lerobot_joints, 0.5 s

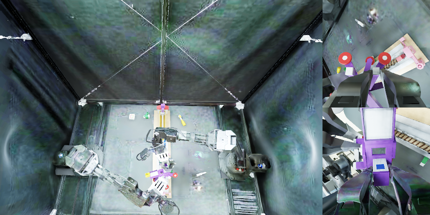R joints -10 26 -21 41 101 -24, -57 -24 212, -68 -19 -71, 69 18 -70, 22. L joints -29 19 -14 30 71 4, -144 -14 198, 30 -44 -85, -67 53 -52, 12. Camera -208 17 1216, 45 -1 -89, 2 -100 2
{"right_j1.pos": -10.5, "right_j2.pos": 26.5, "right_j3.pos": -21.3, "right_j4.pos": 41.0, "right_j5.pos": 101.1, "right_j6.pos": -23.5, "right_grip.pos": 36, "left_j1.pos": -29.1, "left_j2.pos": 18.8, "left_j3.pos": -13.6, "left_j4.pos": 30.3, "left_j5.pos": 71.2, "left_j6.pos": 4.3, "left_grip.pos": 19}

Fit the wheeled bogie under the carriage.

{"right_j1.pos": -10.5, "right_j2.pos": 26.4, "right_j3.pos": -21.2, "right_j4.pos": 41.1, "right_j5.pos": 101.0, "right_j6.pos": -23.6, "right_grip.pos": 0, "left_j1.pos": -25.7, "left_j2.pos": 19.1, "left_j3.pos": -17.3, "left_j4.pos": 20.1, "left_j5.pos": 74.7, "left_j6.pos": 20.9, "left_grip.pos": 0}
